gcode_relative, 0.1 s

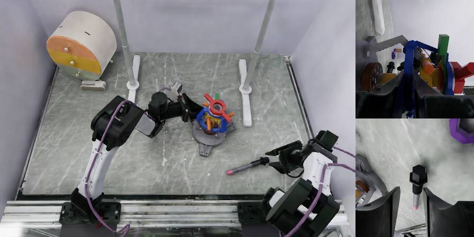R 185 -345 60, 48 14 -87, -80 -33 -50, 36. L 356 -98 108, 27 -96 -1, 1 -1 100, 12. Camera -175 42 954, 51 -4 -86, -1 -100 4

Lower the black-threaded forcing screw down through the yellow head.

T1 G91 G1 X-0.3 Y-1.5 Z-4.8 A0.1 B0.0 C-0.9 S35.9
T2 G91 G1 X0.0 Y0.0 Z0.0 A0.0 B0.0 C0.0 S0.0
